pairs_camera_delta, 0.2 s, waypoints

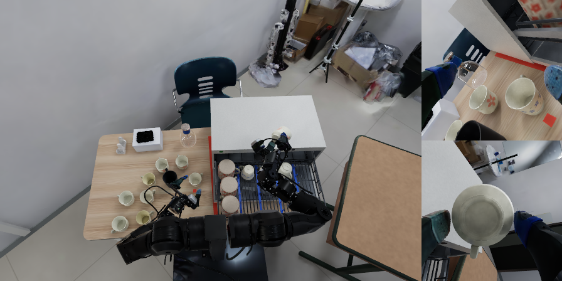R 282 -11 1022, 36 -74 57, 38 -44 -81, 63. L -81 199 1144, 53 -69 49, 60 72 35, 91. Camera 1263, -2 -49 -87

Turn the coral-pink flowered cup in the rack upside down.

R: position x=+48 y=+17 z=+8 rotation rx=-2.3 ry=-6.5 rz=+16.5 grip=-41 | L: position x=-10 y=+45 z=+47 rotation rx=-9.6 ry=+7.9 rz=-15.7 grip=+1
